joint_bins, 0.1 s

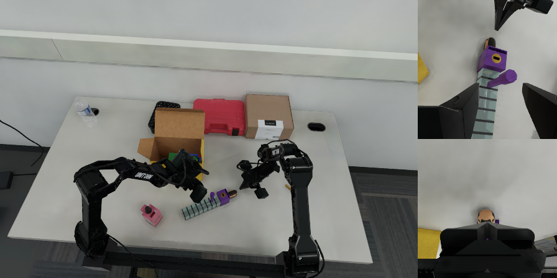R joints 10 150 85 -41 -38 -115, 327 -173 47, -32 58 -75, -87 -48 0, 0. L joints -43 113 49 8 21 -4, 261 7 175, 15 -62 -77, -75 -58 33, 41. Camera -138 -41 1136, 55 3 -84, 9 -100 2

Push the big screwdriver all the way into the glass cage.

128 133 130 130 126 128 0 128 128 128 128 128 128 133
